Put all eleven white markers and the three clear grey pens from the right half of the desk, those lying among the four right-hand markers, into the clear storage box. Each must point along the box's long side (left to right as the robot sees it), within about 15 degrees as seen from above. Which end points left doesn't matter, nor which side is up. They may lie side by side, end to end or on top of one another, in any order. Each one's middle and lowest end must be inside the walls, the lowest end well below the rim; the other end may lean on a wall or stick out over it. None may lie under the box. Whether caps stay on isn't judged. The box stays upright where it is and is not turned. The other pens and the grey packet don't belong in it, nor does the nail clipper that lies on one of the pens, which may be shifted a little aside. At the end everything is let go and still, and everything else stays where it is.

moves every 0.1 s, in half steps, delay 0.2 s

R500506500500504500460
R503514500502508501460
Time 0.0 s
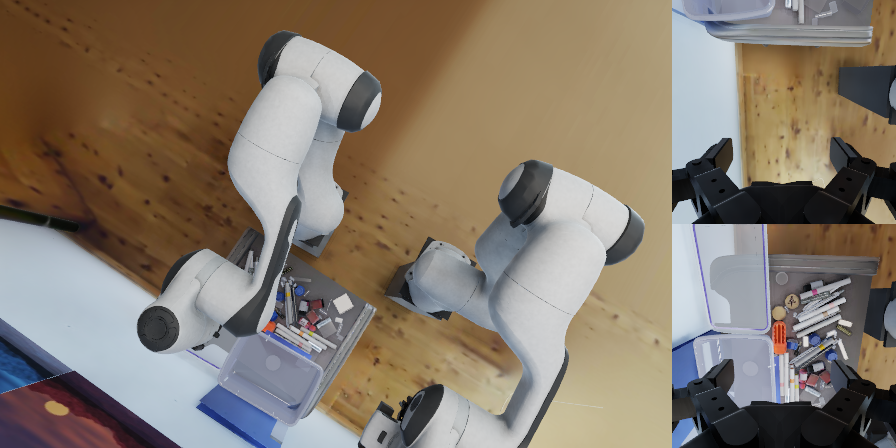C581 R433741234502600498551501586083e492658337 L532739175498600496552504585085e593658281

R504534501502520504460
R509554502505532507467
R510576504508544509481
R513588506509550508493
R512596505511552509500
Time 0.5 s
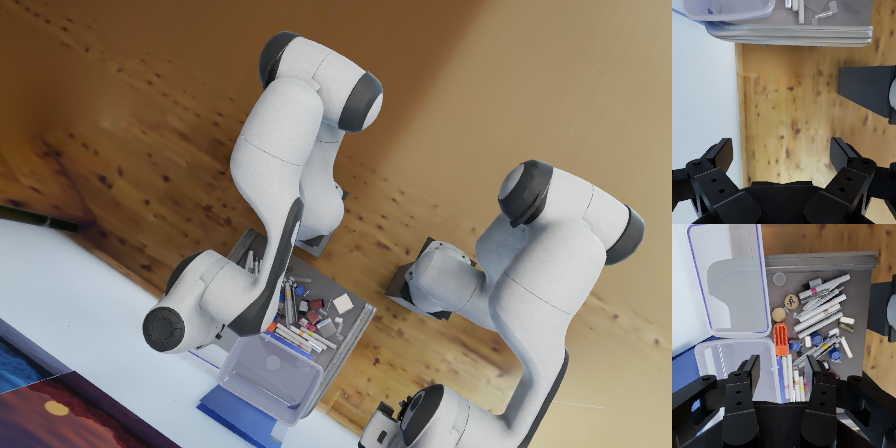C581 R434745234499600499561501579034e493658336 L532739175498600496552504585085e593658281

R513596503510552506500
R513596501512554505500
R513596501510554504500
R514596499511554502500
R514596499510554501500
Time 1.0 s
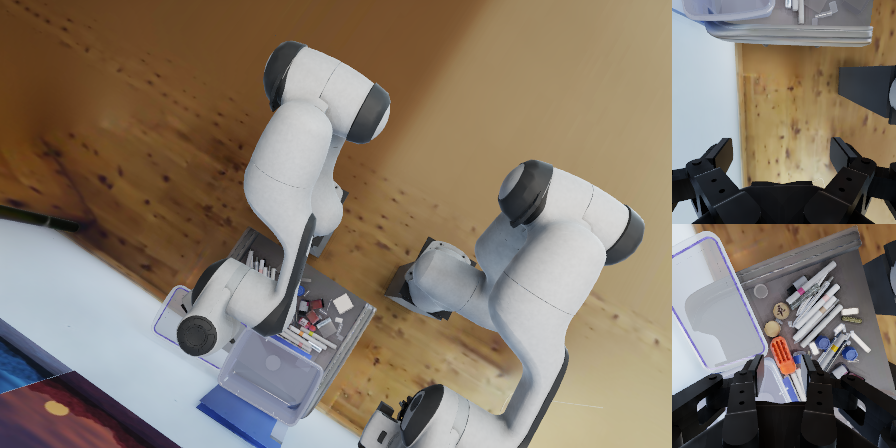C581 R436760235493600507583502556034e495656329 L532739175498600496552504585085e593658281

R517596499511556499500
R517598499511556499500
R517598499511556499500
R518598497513554498500
R520602501511554496500
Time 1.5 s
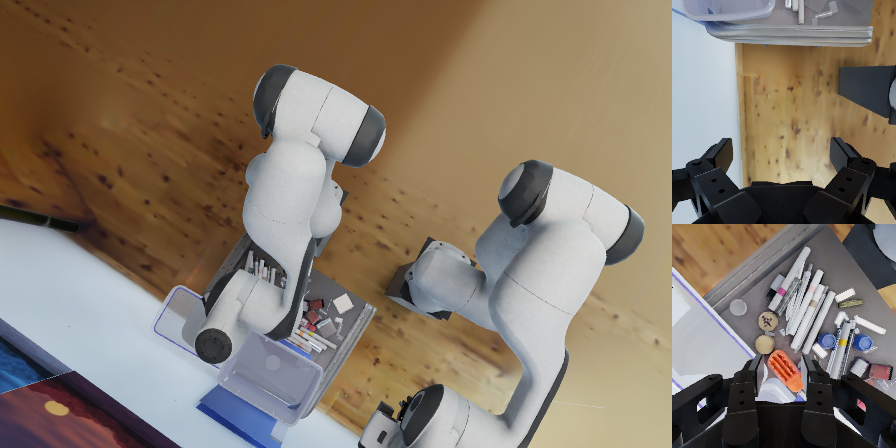C581 R438777236494598516597502522034e490652315 L532739175498600496552504585085e593658281

R520602504512552495500
R514580502510540495500
R511572509507528495500
R505562512505518497500
R502554515503514500500
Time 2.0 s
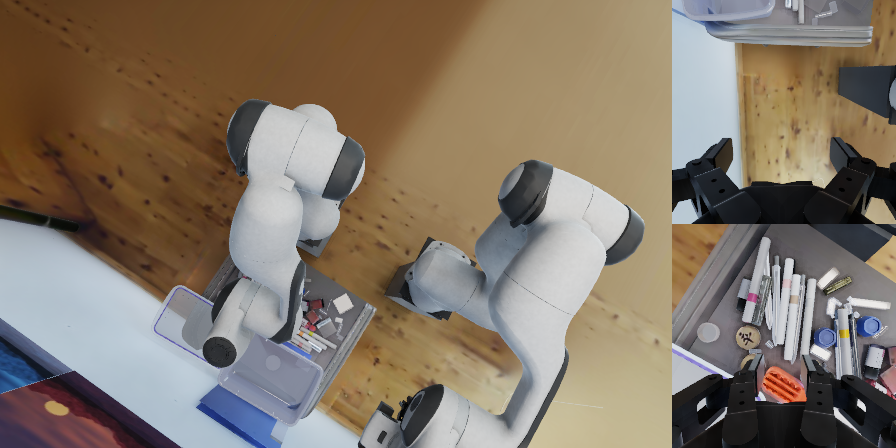C581 R441790238500597522600500498034e483650303 L532739175498600496552504585085e593658281

R503550518503510500500
R501546520504508501500
R501540520503506503500
R501530514
R501528514
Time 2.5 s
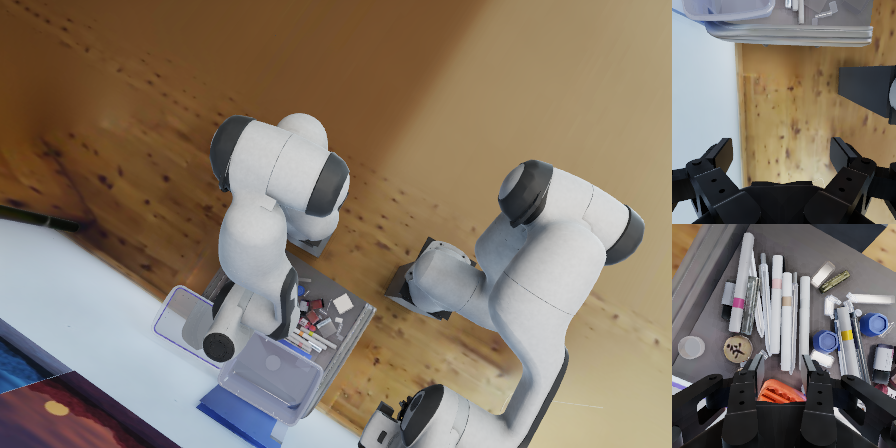C581 R441797240503597523600499492034e478650297 L532739175498600496552504585085e593658281

R501526514
R500528516
R501530517
R501528514
R501524511
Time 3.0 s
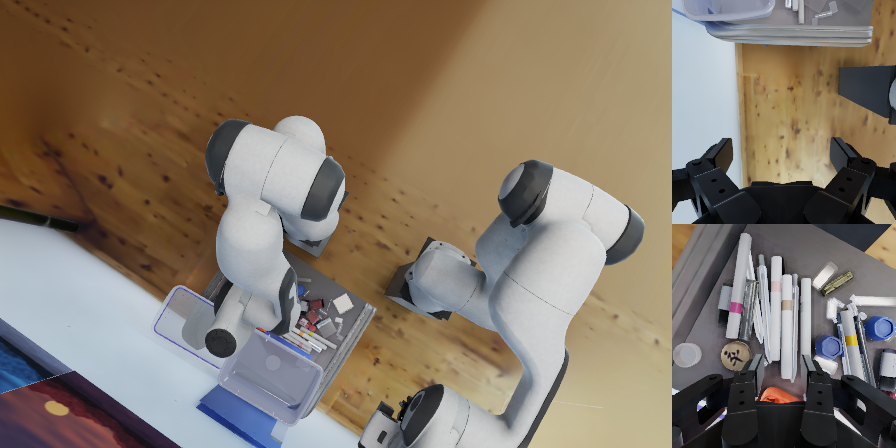C581 R441799242503597523600499491034e476650296 L532739175498600496552504585085e593658281

R501520508
R500516506
R500514506
R502512504
R502510504
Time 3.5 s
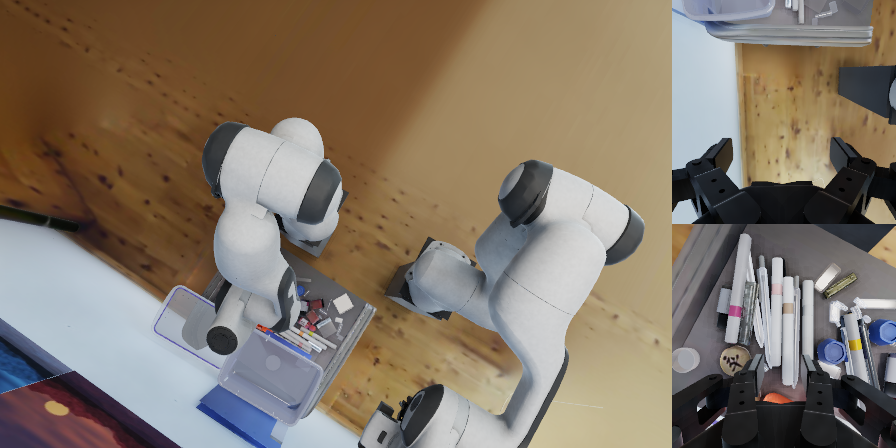C581 R441801243502597523600500491034e475650295 L532739175498600496552504585085e593658281

R502506501
hold
hold
hold
hold
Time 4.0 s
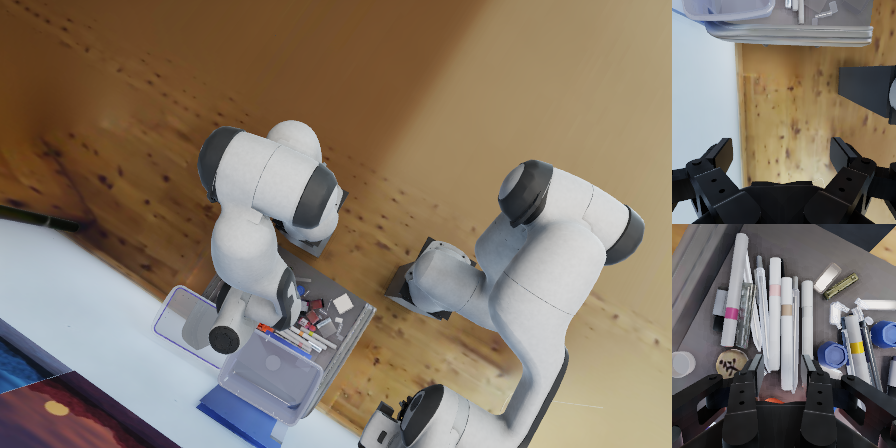C581 R441803243502597524600500491034e473650293 L532739175498600496552504585085e593658281

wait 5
R498498511
R499500526
R498510536
R497516540
R498518538
R498514530
R499514523
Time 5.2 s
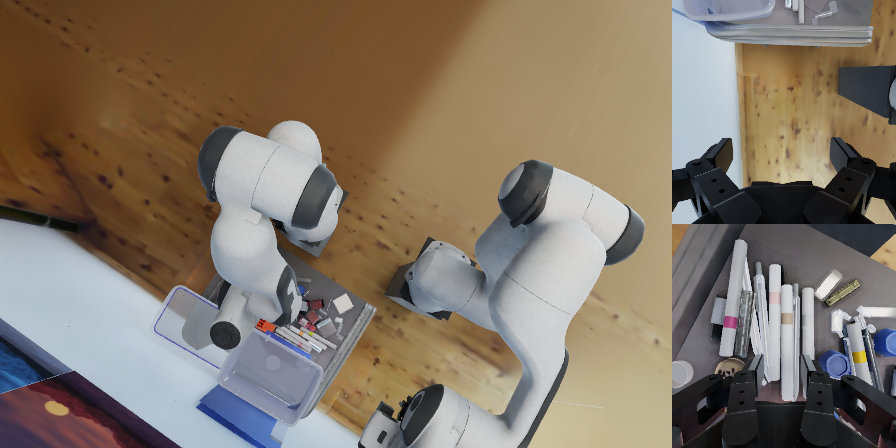C581 R441805247502597524600500491034e473650293 L532739175498600496552504585085e593658281

R498516514
R499520513
R501522511
R504522511
R503522508
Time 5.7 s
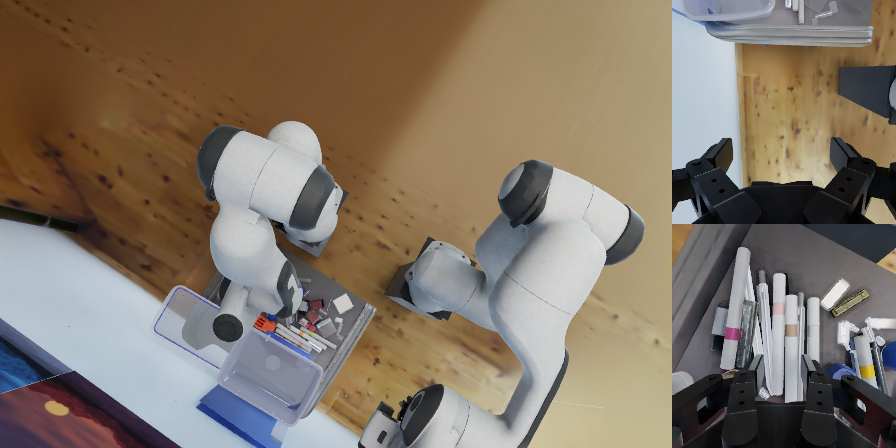C581 R441807249501597524600501492034e472650293 L532739175498600496552504585085e593658281

R503520508
R502516507
R503512505
R503510505
R502508504
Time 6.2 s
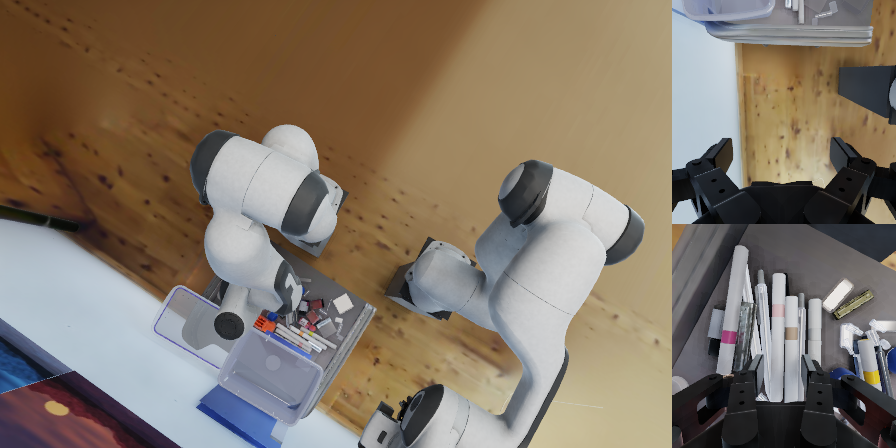C581 R441809250501597524600501491034e470651291 L532739175498600496552504585085e593658281

R502508504
R502506504
R502506504
R500504503
hold
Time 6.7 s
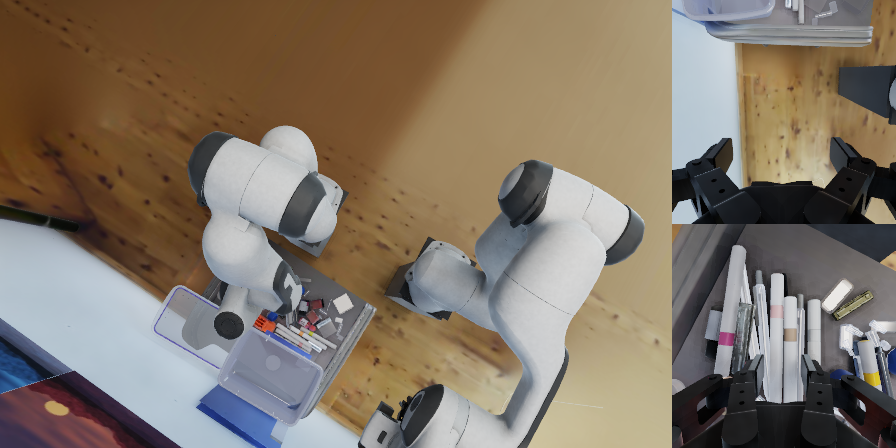C581 R441809250502597524600500491034e469651291 L532739175498600496552504585085e593658281

hold
hold
hold
R498498499500500500466
R500498500500500500466
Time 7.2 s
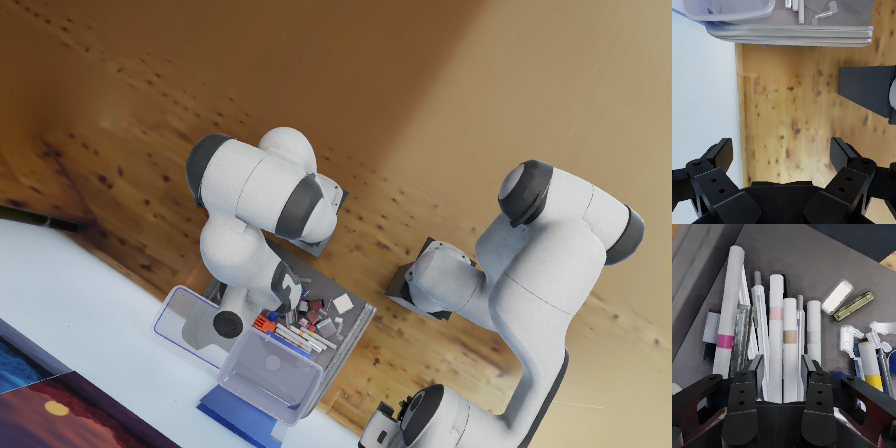C581 R441810251502597524600500491034e468651290 L532739175498600496552504585085e593658281

R500498500500500500469
R500498500500500500476
R500498500500500500476
R500498500500500500476
hold
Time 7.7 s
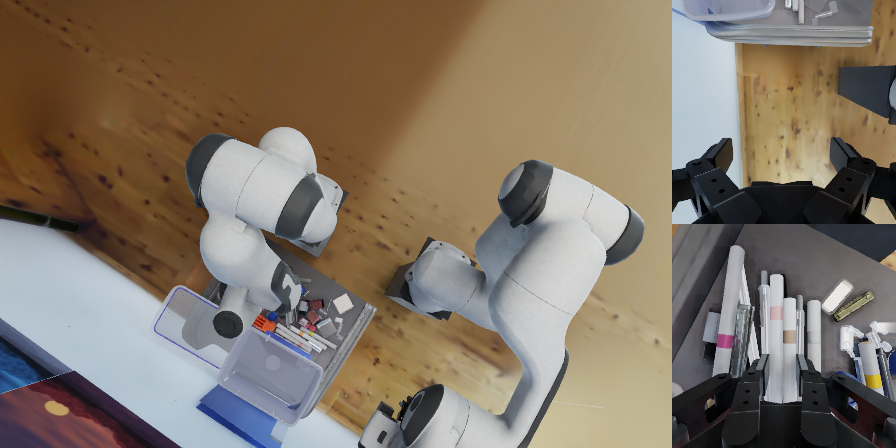C581 R441810251502597524600500490023e469651291 L532739175498600496552504585085e593658281

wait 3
R500484500
R500470500
R501442493502496501490
R502416489500494503490
R506394460501478508490
R513382437498464514490
R519384424497458516490
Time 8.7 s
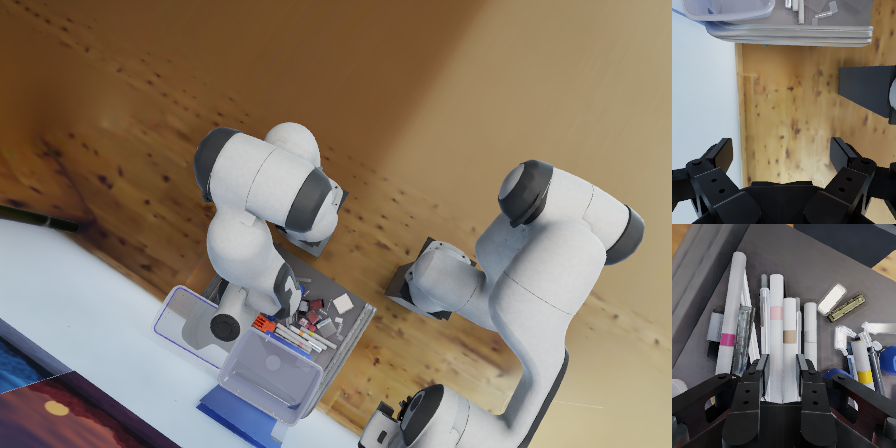C581 R441804249502597526600499493023e474650295 L532739175498600496552504585085e593658281

R526392422497456516490
R523418440498464511490
R517440459499474507490
R510464482500484503490
R505480497502490501490
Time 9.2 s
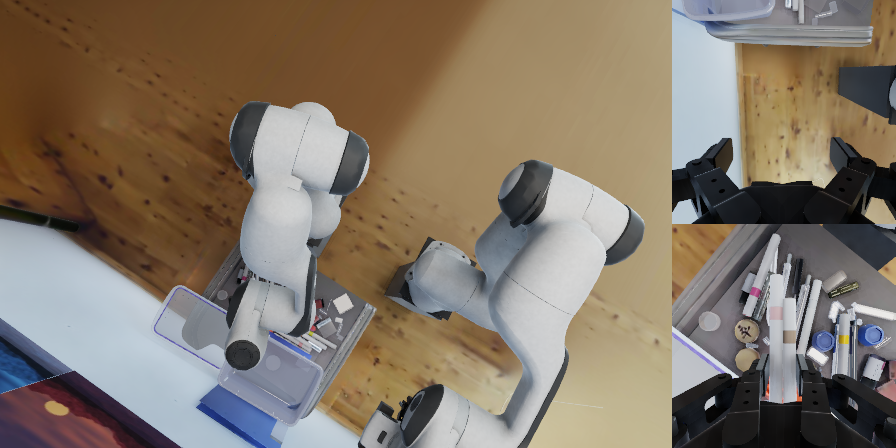C581 R444787235488597522598509517023e486650305 L532739175498600496552504585085e593658281

R503486505
R503488505
R503488505
R503488505
R503488505
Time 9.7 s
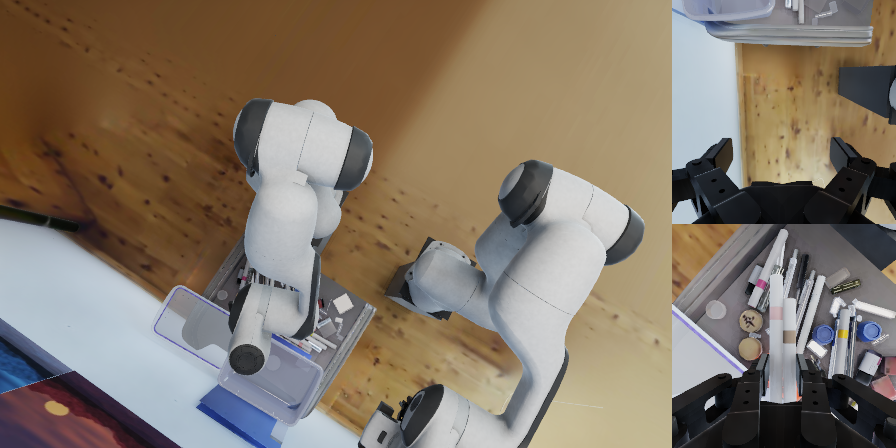C581 R444786234487597522598509520023e487650307 L532739175498600496552504585085e593658281

R503488503
R502492501
R503496500
hold
R504504501
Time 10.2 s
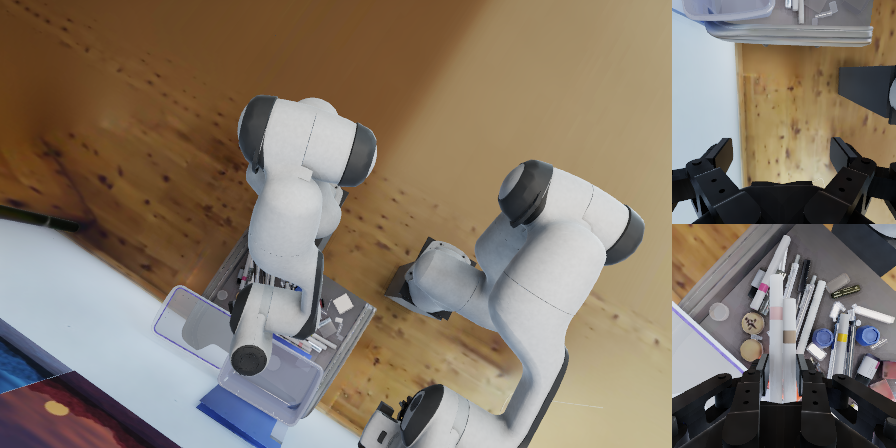C581 R444784234485596522597510522023e488651308 L532739175498600496552504585085e593658281

R502506501
R502506501
R502506501
R500506503
R499504502
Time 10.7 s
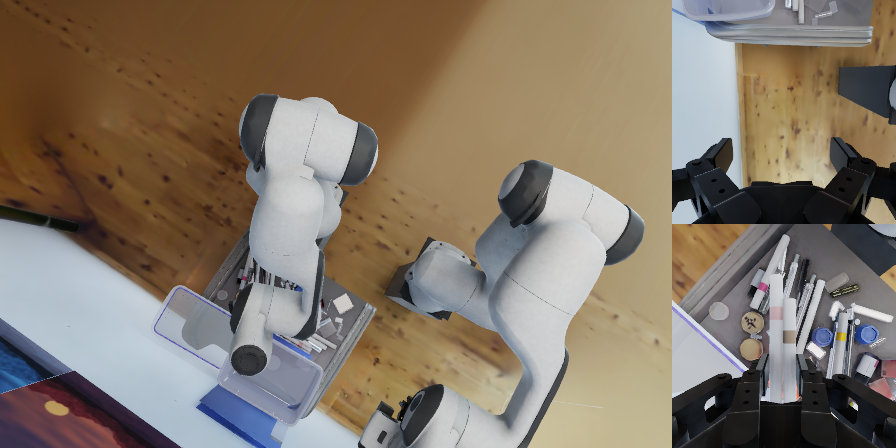C581 R445784234486597522597510521023e489651309 L532739175498600496552504585085e593658281

R500504500
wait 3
R501502490499498502490
R503502481499494502490
R508500454498482506490
R514500432496472510490
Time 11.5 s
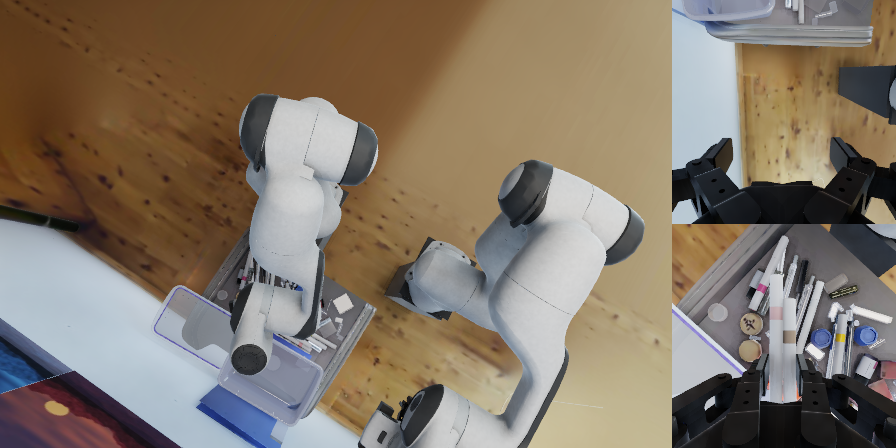C581 R445784234486597522597510522023e489651308 L532739175498600496552504585085e593658281

R515500410495464514490
R517502395497458516490
R514506414498468511490
R515510410498470511490
R512510404495468512490
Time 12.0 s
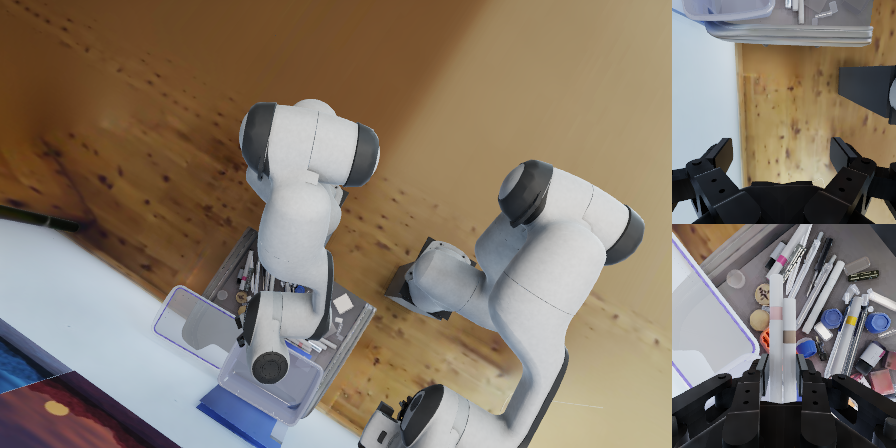C581 R449782222474596514589518542023e489651305 L532739175498600496552504585085e593658281

R509510417496476510490
R511508411495474509490
R512508404494470510490
R510508416492474509490
R514508408491472508490
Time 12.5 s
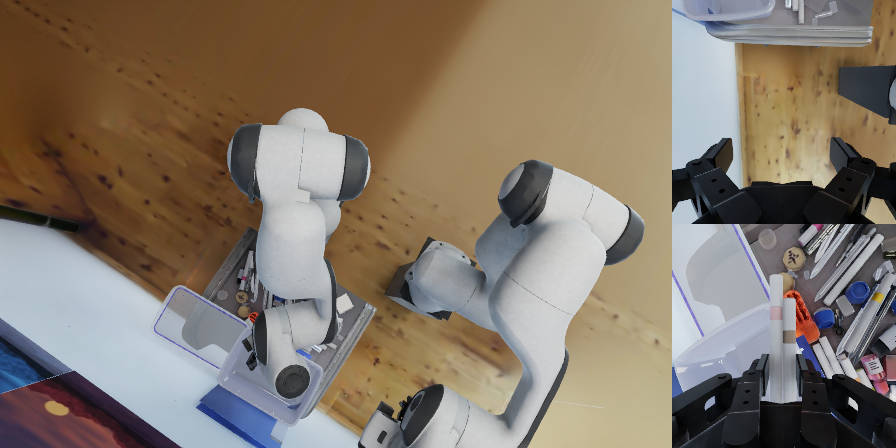C581 R452782208465594504576526559023e484650297 L532739175498600496552504585085e593658281

R516508403489468509490
R511508417491474508490
R508528414492474503490
R504546410492470503490
R502550422493474502490
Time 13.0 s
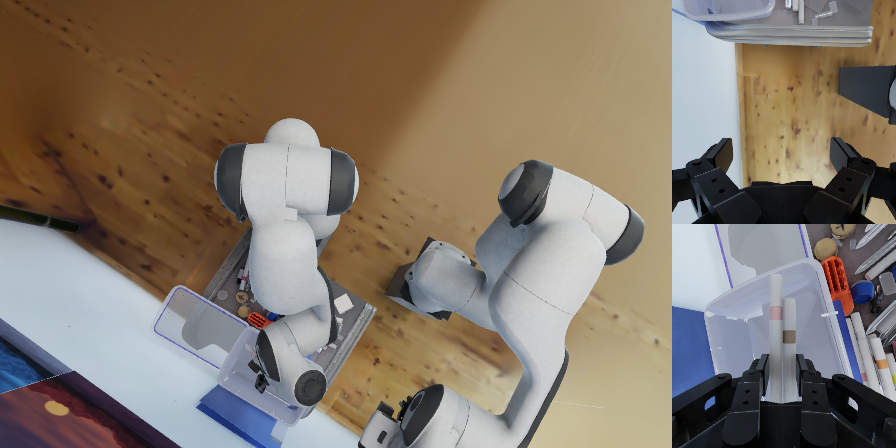C581 R454782196460591493563533571023e478651291 L532739175498600496552504585085e593658281

R498574432495478496490
R493586441497482495490
R486590446497484495490
R488576455498488496490
R489568458498490496490
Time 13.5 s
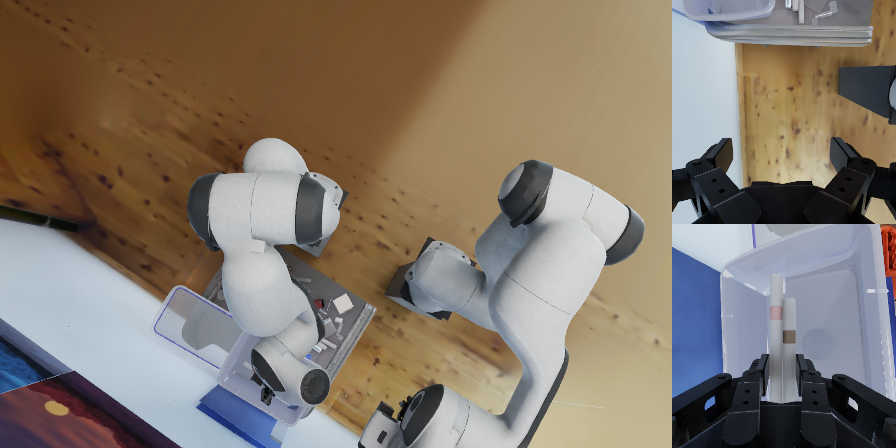C581 R453793187460590484548535580023e466655279 L532739175498600496552504585085e593658281

R493558459497492497490
R494548461496492499490
R495544464496494499490
R496534468496496499490
R497532470493498499490
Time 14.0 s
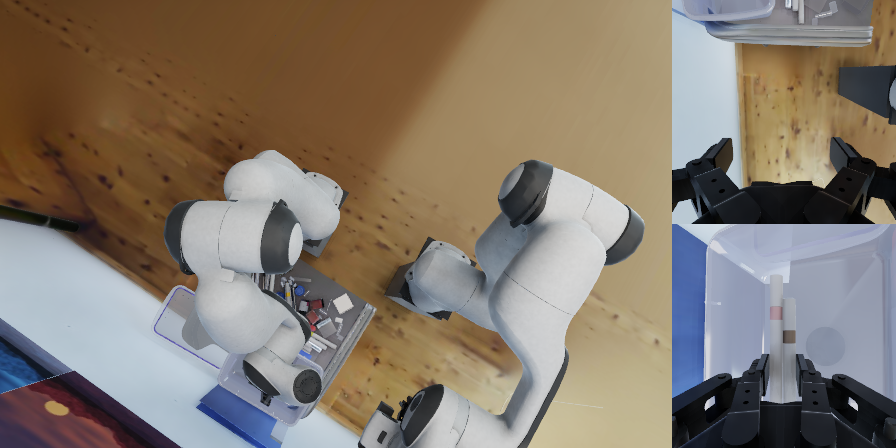C581 R452801185462591484544533583023e458659271 L532739175498600496552504585085e593658281

R497530470493498499490
R495530472494500500490
R495530472
R495530472
R494528473
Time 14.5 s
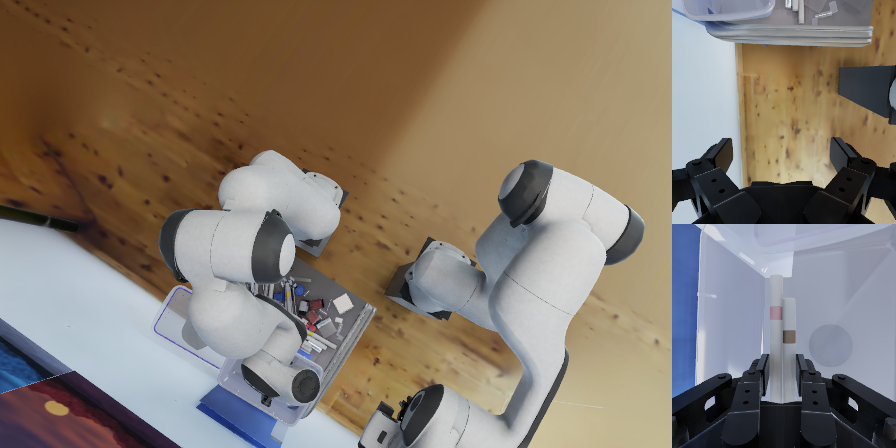C581 R452804183463591483544534583023e455661267 L532739175498600496552504585085e593658281

R493524475496500502514
R493520478496500502508
R493516478496500502508
R493514481
R493512481
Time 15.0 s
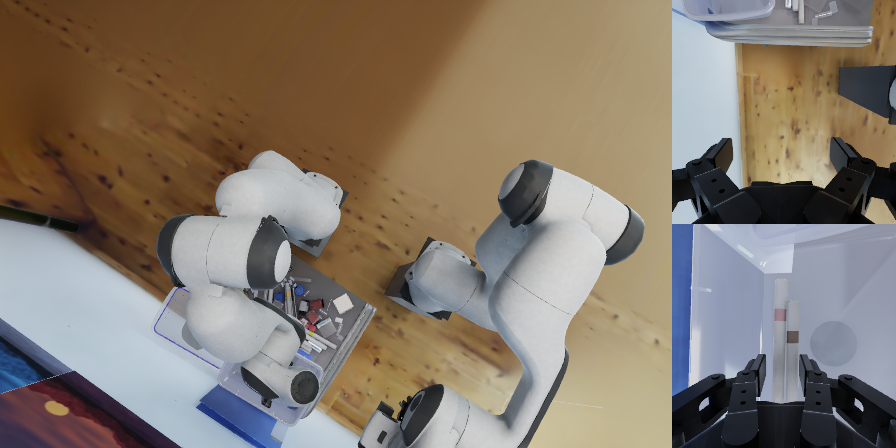C581 R452806182464592483544533584032e454663266 L532739175498600496552504585085e593658281

R495514482
R496512483
R498512487
R498508493
hold
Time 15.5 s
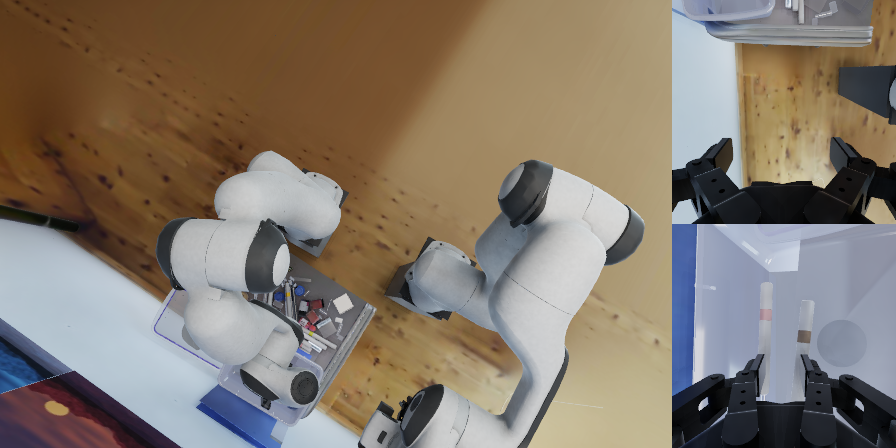C581 R451807180463591481543535583032e453664264 L532739175498600496552504585085e593658281

hold
R502500504
R502500504
R502500504
R502500504
R502500504
R502500504
R502500504
R502500504
R502500504
R502500504
R502500504
hold
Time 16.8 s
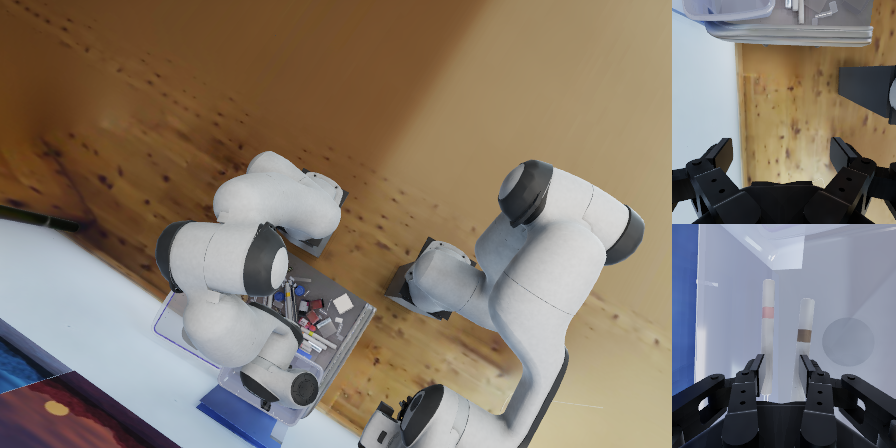C581 R451807179463591481543535583032e453664263 L532739175498600496552504585085e593658281

hold
hold
hold
hold
hold
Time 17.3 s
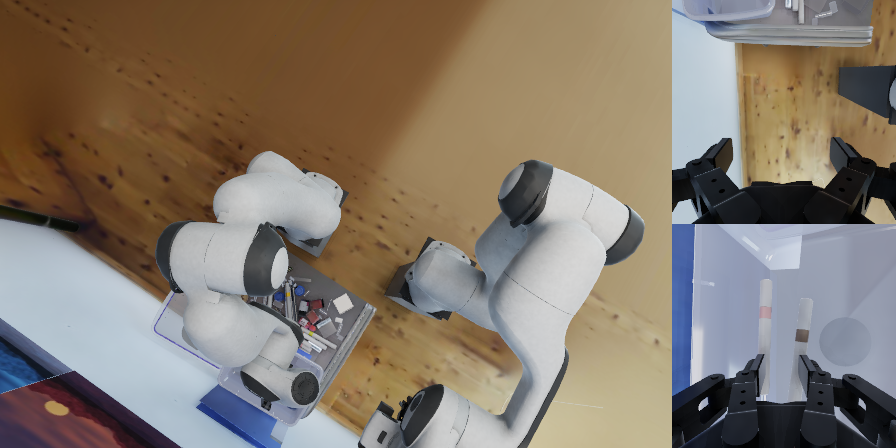C581 R451808180463591481543535583032e453664263 L532739175498600496552504585085e593658281

R502486504
R503472508499502502500
R508436521499514502500
R512400535499526502500
R511364552499536504500
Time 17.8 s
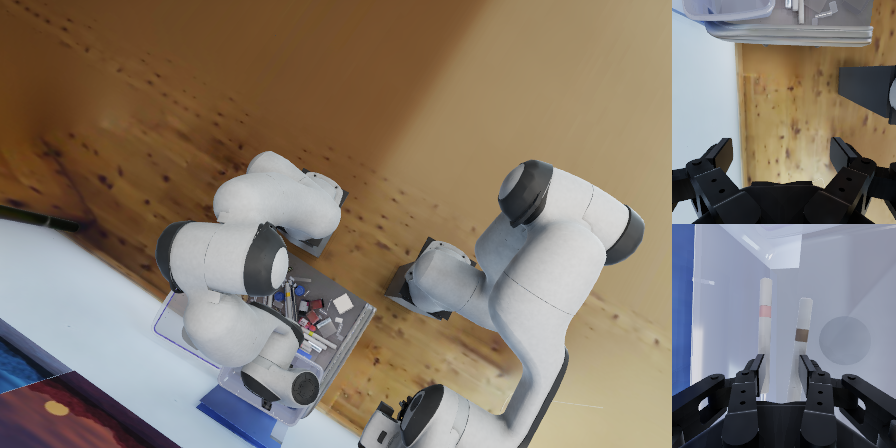C581 R452807180463591482546534582032e455663266 L532739175498600496552504585085e593658281

R504338565499538507500
R493366557498526509487
R477400572499524510487
R465438589503526505489
R461462599508528499500
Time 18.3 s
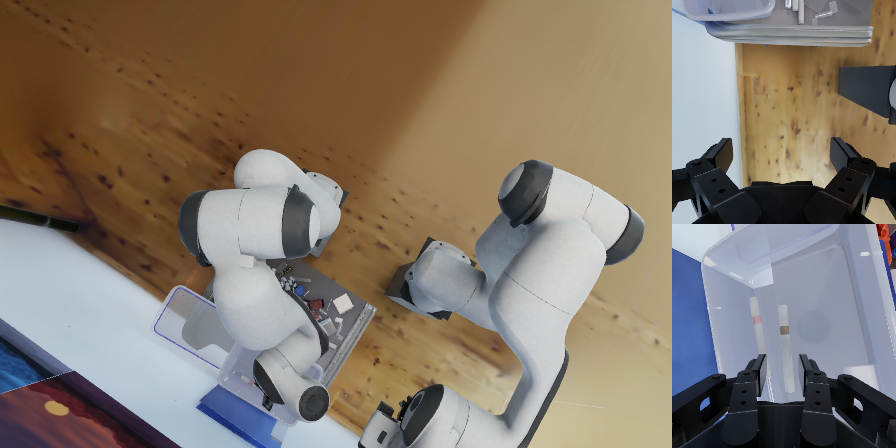C581 R457788187461592491563533570019e468655279 L532739175498600496552504585085e593658281

R460474601510528498500
R457476598508526497500
R456476599507526495500
R462476573504518498500
R464476575504518498500
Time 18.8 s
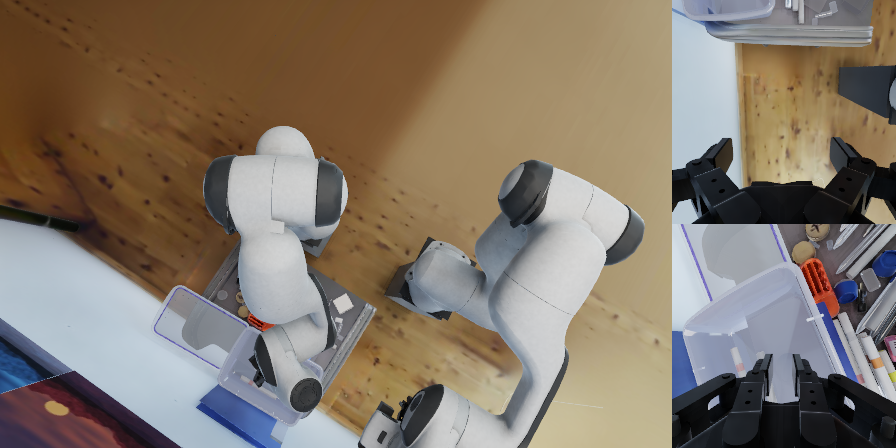C581 R452786205464593506577526558019e477651290 L532739175498600496552504585085e593658281

R467476580503522497500
R466478590505524494500
R472476571501518496500
R472478571501520496500
R471482576501524496500
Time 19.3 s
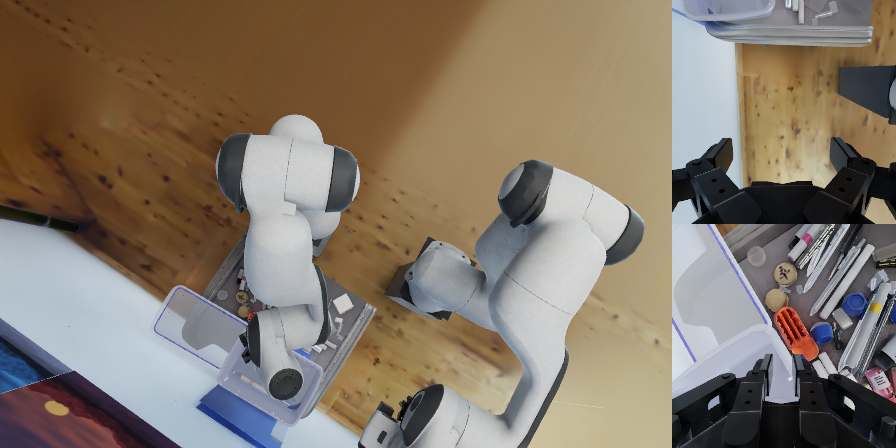C581 R446787220469593518587520546019e482650296 L532739175498600496552504585085e593658281

R474484575501524493500
R468490579502530491500
R464494580502536489500
R460500576501542487500
R455506570501546487500
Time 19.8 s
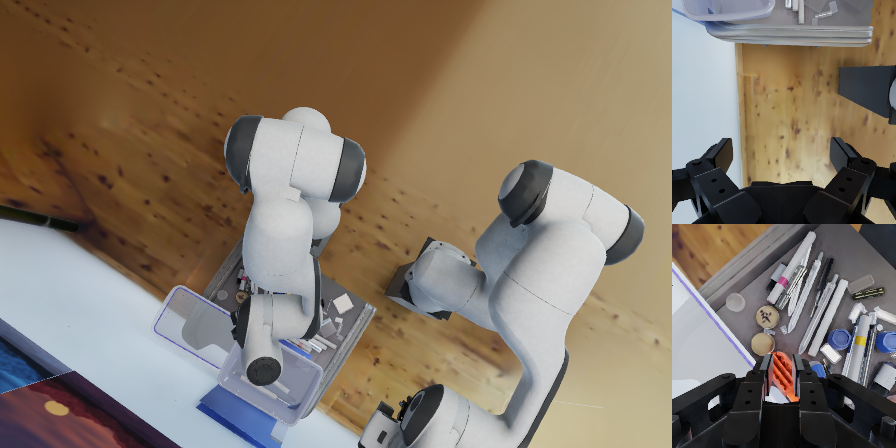C581 R441787234478594527595514528019e483650301 L532739175498600496552504585085e593658281

R453510563499550486500
R457514558499552486500
R461522556499552486500
R464532556498552485500
R477528536498538487500
